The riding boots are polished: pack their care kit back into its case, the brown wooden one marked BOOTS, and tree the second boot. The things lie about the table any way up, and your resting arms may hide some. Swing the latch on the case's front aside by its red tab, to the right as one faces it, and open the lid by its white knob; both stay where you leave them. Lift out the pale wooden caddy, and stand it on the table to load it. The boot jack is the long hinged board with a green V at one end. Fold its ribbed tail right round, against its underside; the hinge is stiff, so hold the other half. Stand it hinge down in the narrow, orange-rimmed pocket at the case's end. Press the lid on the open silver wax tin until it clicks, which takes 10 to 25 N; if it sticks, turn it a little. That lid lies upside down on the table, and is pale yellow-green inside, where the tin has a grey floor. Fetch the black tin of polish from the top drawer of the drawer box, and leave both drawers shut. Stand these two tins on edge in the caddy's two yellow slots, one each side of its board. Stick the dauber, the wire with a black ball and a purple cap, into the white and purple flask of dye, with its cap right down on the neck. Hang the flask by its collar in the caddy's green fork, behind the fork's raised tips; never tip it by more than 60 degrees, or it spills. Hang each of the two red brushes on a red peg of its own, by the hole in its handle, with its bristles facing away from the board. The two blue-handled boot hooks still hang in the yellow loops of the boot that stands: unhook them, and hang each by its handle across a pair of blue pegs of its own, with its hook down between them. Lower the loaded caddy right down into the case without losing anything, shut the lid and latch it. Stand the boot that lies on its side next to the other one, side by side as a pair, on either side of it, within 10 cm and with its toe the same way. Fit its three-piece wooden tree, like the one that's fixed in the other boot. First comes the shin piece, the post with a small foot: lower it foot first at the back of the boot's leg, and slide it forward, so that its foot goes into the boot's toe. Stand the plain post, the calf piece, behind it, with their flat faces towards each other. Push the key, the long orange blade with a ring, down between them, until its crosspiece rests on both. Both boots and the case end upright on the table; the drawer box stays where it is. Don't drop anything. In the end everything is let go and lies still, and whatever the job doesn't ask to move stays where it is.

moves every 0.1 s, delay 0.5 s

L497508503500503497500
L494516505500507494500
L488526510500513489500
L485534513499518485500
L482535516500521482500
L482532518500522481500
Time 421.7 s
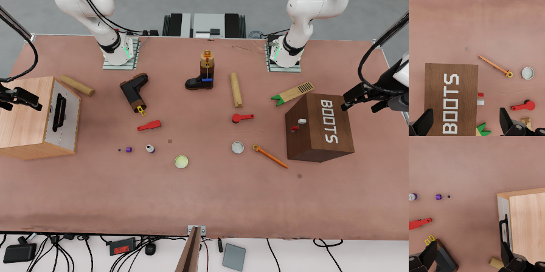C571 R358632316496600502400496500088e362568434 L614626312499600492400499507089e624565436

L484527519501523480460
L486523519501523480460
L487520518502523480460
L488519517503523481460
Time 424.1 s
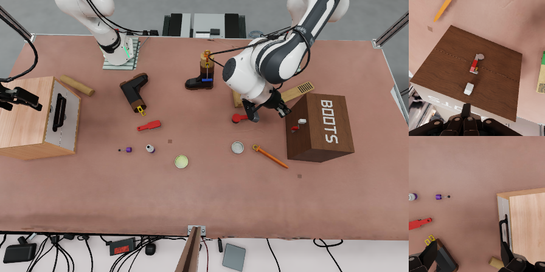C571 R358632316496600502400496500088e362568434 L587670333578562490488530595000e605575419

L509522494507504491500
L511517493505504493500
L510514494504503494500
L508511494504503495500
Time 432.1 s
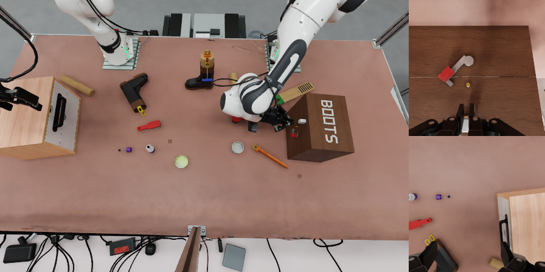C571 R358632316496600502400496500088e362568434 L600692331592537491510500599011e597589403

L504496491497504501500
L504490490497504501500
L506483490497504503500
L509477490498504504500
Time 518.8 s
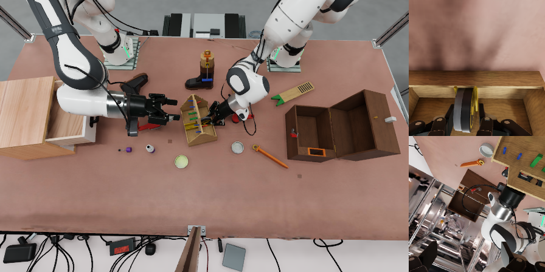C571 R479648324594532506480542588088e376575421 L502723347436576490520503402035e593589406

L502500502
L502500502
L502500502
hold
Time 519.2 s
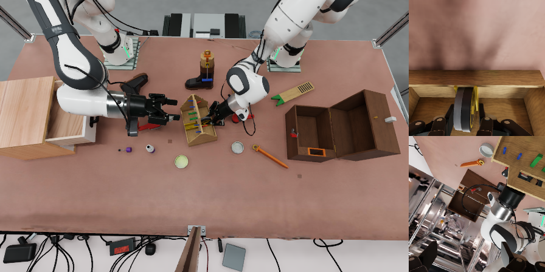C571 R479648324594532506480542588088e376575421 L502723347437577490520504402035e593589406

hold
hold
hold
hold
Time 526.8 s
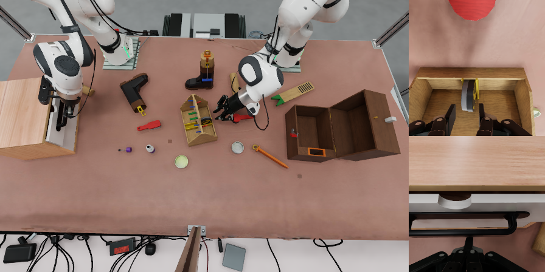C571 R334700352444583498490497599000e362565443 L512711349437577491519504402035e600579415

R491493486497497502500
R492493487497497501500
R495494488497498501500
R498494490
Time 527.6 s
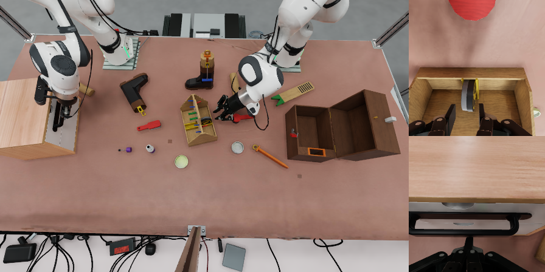C571 R331699350444582495488498599000e362565443 L512711349437577491519504402035e600579415

R498496496
R498497496
R498497497
R498497497
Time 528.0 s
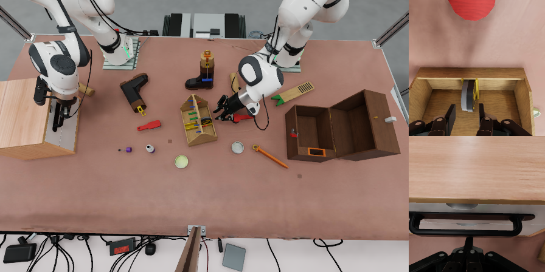C571 R331699349444582494487498599000e362565443 L512711349437577491520504402035e600579415

R498497497
R498497497
R498497497
R498497497
R498497497
R498497497
R498497497
R509497498
R521497498
R536498496498501499500
R550500497499502497500
R549503503500503497500
R552506501500505493500
R554507498500506490500
R555508495500507488500
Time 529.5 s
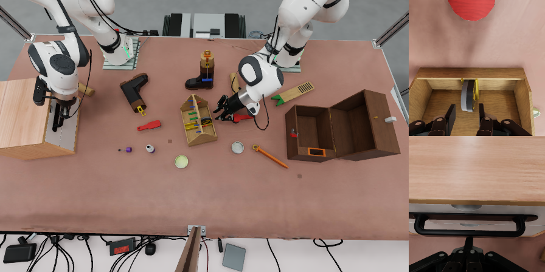C571 R331698348444582493486499599000e362565443 L512711349437577491519504402035e600579415

R559510492500507488500
R562512489501506487500
R565516488501506487500
R555518491502505489500
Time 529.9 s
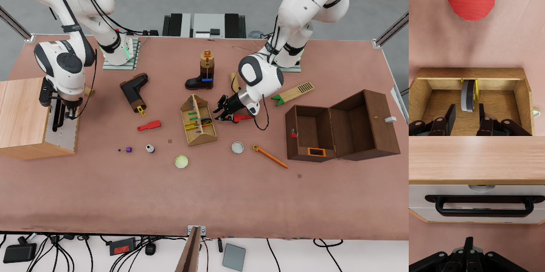C571 R340696344445583489486504599000e363565443 L512711349437577491519504402035e600579415

R556521490503505489500
R558522489503505489500
R563522487503506488500
R557521491503505489500
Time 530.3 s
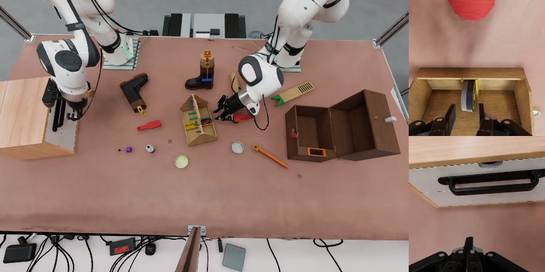C571 R353694340454588488492509599000e365565443 L512711349437577491519504402035e600579415

R558521490503505489540
R560521490503506489540
R565521489502506488540
R558521492503506489540
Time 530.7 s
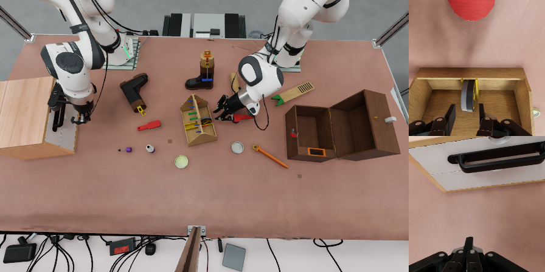C571 R364694335461591488496511599000e366566439 L512711349437577491519504402035e600579415

R560522492503506489540
R561522492504506489540
R566522490503506488538
R559522493504506489525
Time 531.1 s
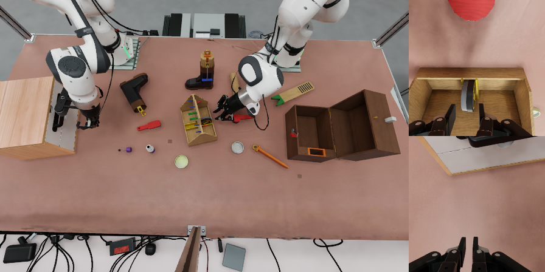C571 R375694329469594488500513599020e368568435 L512711349437577491519504402035e600579415

R561523493504506489512
R563524493504506489500
R567524491504506488500
R561523495504506489500
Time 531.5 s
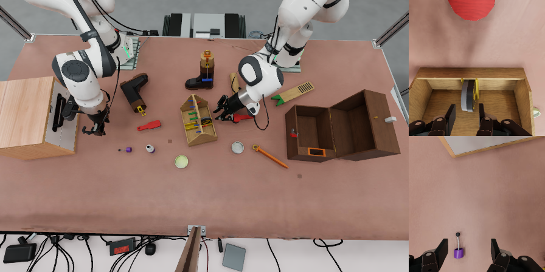C571 R386695324476596488505514599069e370570430 L512711349437577491519504402035e600579415

R562524494505506489500
R563524494505506488500
R568525492505506488500
R561524495505506489500
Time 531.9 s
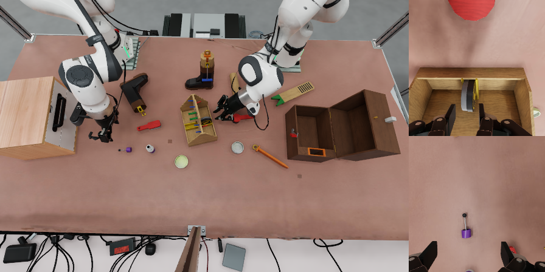C571 R395696319482597487508514599088e371572426 L512711349437577491519504402035e600579415

R563525495505506489500
R565526495506506488500
R570526494506506488500
R562525497506505489500
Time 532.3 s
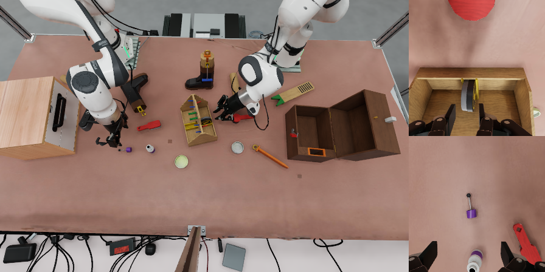C571 R408697314490599487513514598088e373575420 L512711349437577491519504402035e600579415

R564527496506505489500
R566528496506506488500
R570529495506507487500
R563528498506506489500
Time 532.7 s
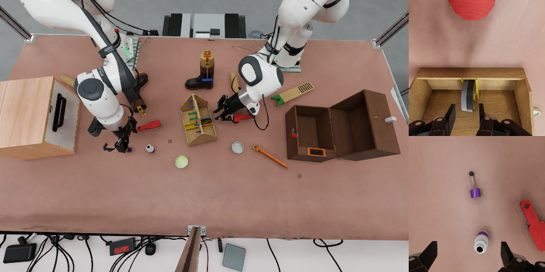C571 R417699309496599487517514598088e375578415 L512711349437577491519504402035e600579415

R564530498506505489500
R566532497507505489500
R570533496507506488500
R563531499507505489500
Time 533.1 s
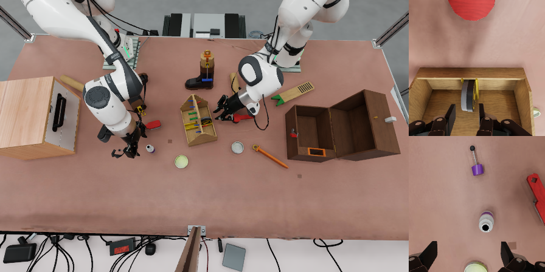C571 R430701303504599487522512597088e378584409 L512711349437577491519504402035e600579415

R561534501507505490500
R556535503507505491500
R554534505507504491500
R552533506506504492500
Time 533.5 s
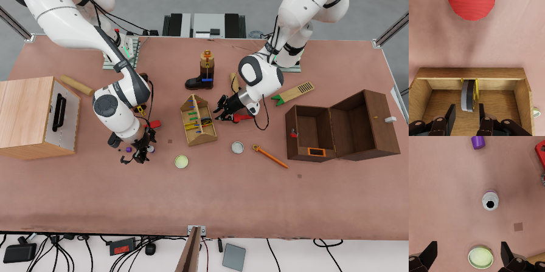C571 R440704298510599487525510596088e381590403 L512711349437577491519504402035e600579415

R548530508506504492500
R542526511506503493500
R539525513507503494500
R537524514507503494500
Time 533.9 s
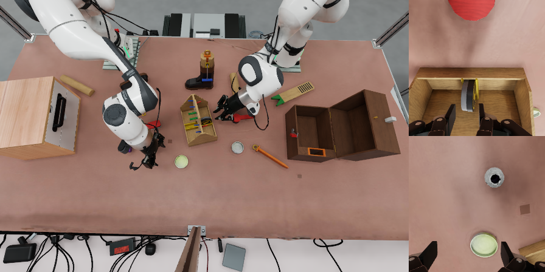C571 R450708294515598487528508596088e384597398 L512711349437577491519504402035e600579415

R537525516507503494500
R537526517507503494500
R536526517507502495500
R537526517507502495500
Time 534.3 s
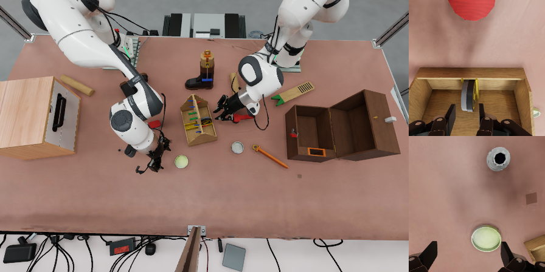C571 R455712291518598487530507595088e387602395 L512711349437577491520504402035e600579415

R535524517507502495500
R532522518507503495500
R530520519507503495500
R528519520507503496500
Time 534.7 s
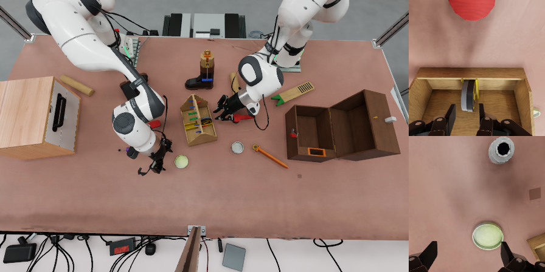C571 R457713290518597487530507595088e388604394 L512711349437577491520504402035e600579415

R528519521507502496500
R528519521507502496500
R525518519506502496500
R517512513505501498500
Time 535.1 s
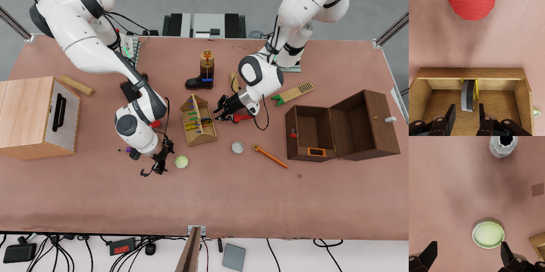C571 R459715289519597487530507595088e389606393 L512711349437577491520504402035e600579415

R507506505503501499500
hold
R496496498
R496496499
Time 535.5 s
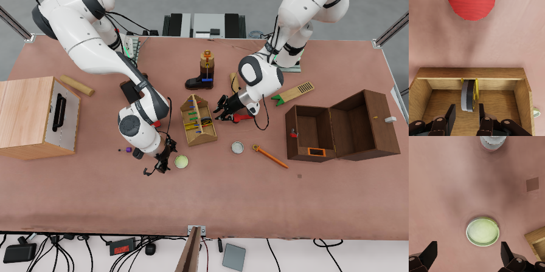C571 R463717292521597489531504595088e390608393 L512711349437577491520504402035e600579415

R496497501
R496499502
R497499502
R498499503
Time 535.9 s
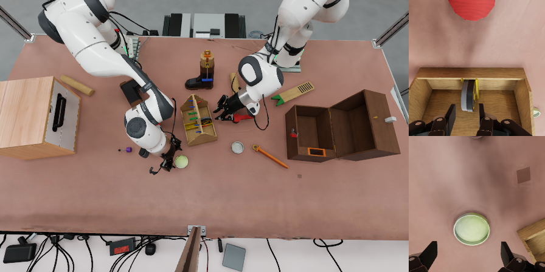C571 R467720294523597492532500595088e392610392 L512711349437577491520504402035e600579415

R498499503
R498499503
R498499503
R501510502
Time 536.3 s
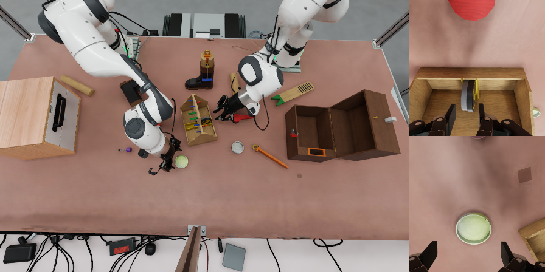C571 R466720293523597492533500594088e392610392 L512711349437577491520504402035e600579415

R504520502
R504520501
R507525499
R510527496
R512526493
R513524491497499499500
R513520489497499499500
R512517487496499499500
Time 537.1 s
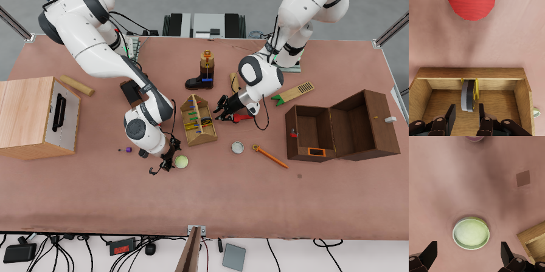C571 R466723295522597494533498594088e392611392 L512711349437577491520504402035e600579415

R511515487496499499500
R511515487496499499500
R510515487496499499500
R511516487496499499500
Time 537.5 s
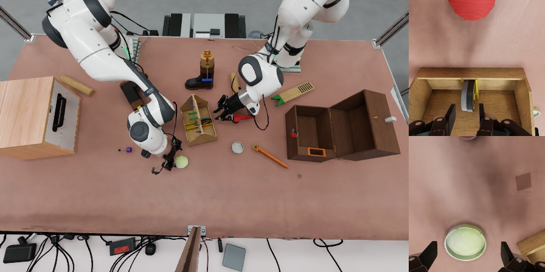C571 R466729296522597496533497594088e392614391 L512711349437577491520504402035e600579415

R510513487496499499500
R509510488496499499500
R509508488496499500500
R508506489496499500500
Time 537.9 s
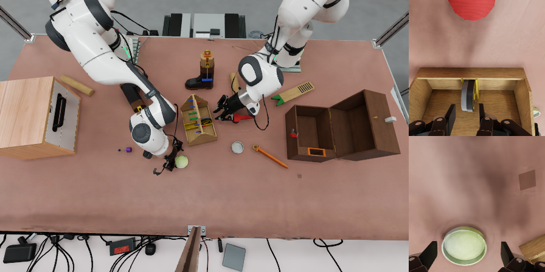C571 R467731296522597496533497594088e393616390 L512711349437577491520504402035e600579415

R508506489496499500500
R507506489496499500500
R506506490497499500500
R504506492
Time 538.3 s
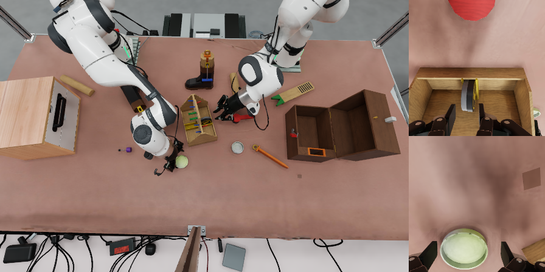C571 R468734296523597496533497594088e393618389 L512711349437577491520504402035e600579415

R502504495
R500501497
R499499499
R498497500
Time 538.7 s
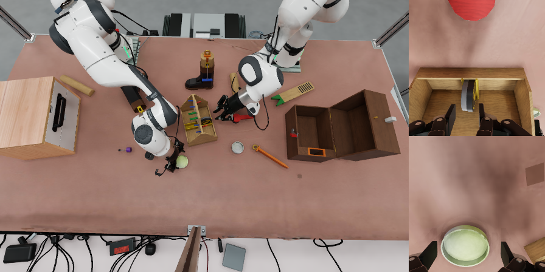C571 R469734295523597494533498594088e394619389 L512711349437577491520504402035e600579415

R498497501
R498498502
R498499503
R498499503
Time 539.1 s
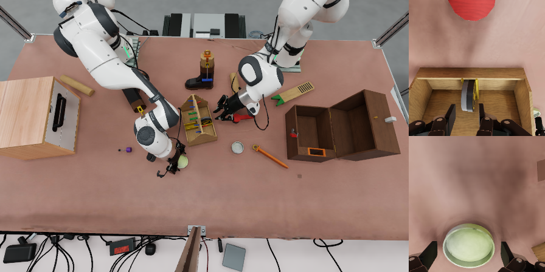C571 R470736293523597493532500595088e395622389 L512711349437577491520504402035e600579415

R498499503
R498499503
R498499503
R498499503
R498499503
R498499503
R498499503
R498499503
R498498503
R498498502
R498498501
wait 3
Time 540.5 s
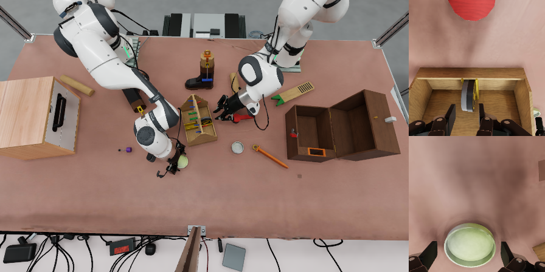C571 R470736292523597492532500595088e395622389 L512711349437577491520504402035e600579415

hold
R501501500500500500460
R502501500500500500460
R502500500500500500460
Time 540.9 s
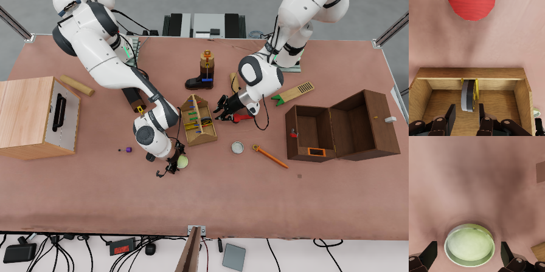C571 R470735293523597493532500595088e395621389 L512711349437577491520504402035e600579415

R502500500500500500460
R502501500500500500460
R502501500500500500460
R502501500500500500460
